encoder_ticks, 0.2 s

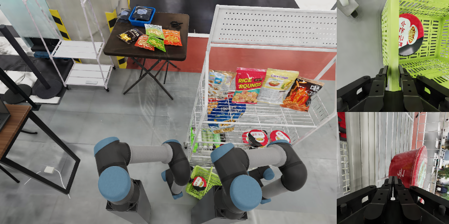R joints -251 24 69 -207 -33 207, 491 -626 413, 87 7 -50, 50 5 87, 2. L joints -244 40 53 -198 -106 -43, 256 -134 188, -15 -35 -93, -36 -85 38, 17. Camera -165 48 1849, 56 2 -83, 6 -100 2
-808,2316,2838,-302,1673,4404,2,-732,2508,2651,-209,839,1553,17

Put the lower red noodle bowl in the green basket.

-808,2317,2839,-302,1673,4403,2,-732,2508,2651,-209,839,1553,0
